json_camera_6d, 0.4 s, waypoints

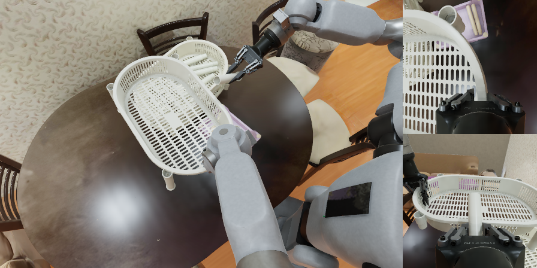R 92 -187 826, -73 64 23, -57 -77 29, 26. L 29 101 810, -11 22 97, 55 82 -12, 12. Camera 1107, 0 -43 -90
{"right": {"position": [0.092, -0.187, 0.826], "rotation": [-0.366, -0.083, -0.927, -0.571, -0.766, 0.294], "gripper": 0.026}, "left": {"position": [0.029, 0.101, 0.810], "rotation": [0.827, -0.522, 0.208, 0.552, 0.825, -0.123], "gripper": 0.012}}

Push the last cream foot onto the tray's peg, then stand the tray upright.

{"right": {"position": [0.208, -0.129, 0.827], "rotation": [-0.221, -0.348, -0.911, -0.485, -0.771, 0.412], "gripper": 0.000}, "left": {"position": [0.069, 0.070, 0.776], "rotation": [0.870, -0.483, 0.098, 0.492, 0.859, -0.141], "gripper": 0.000}}
